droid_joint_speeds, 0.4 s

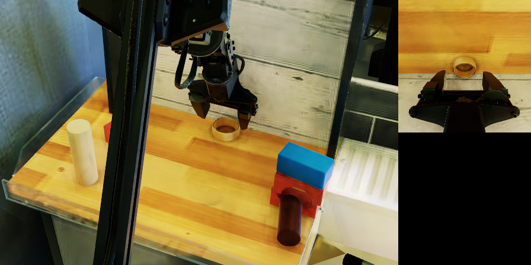R joints 15 42 -7 -5 31 16, 452 106 41, 38 2 -93, -5 100 0, 56. Camera -144 -138 534, 70 33 -64, 43 -90 0

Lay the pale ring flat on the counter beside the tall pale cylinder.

[-0.02, 0.06, -0.01, 0.00, -0.06, -0.01, 0.00]
